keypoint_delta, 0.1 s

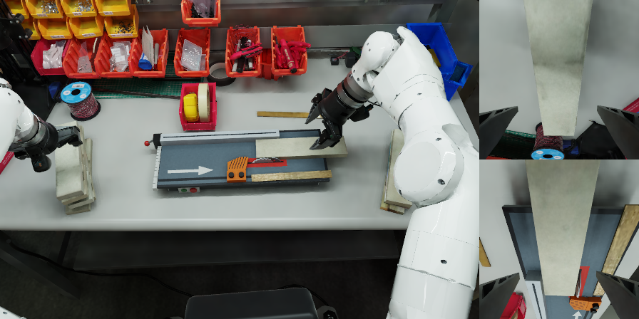R 150 755 605, -45 89 3, 3 5 -100, 80. L -483 725 555, -12 91 38, -95 0 -30, 81. Camera 874, -3 82 57, 100 4 0

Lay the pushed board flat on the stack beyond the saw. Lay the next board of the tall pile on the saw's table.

R497507499498500504499500495 L500508504496500498504500501
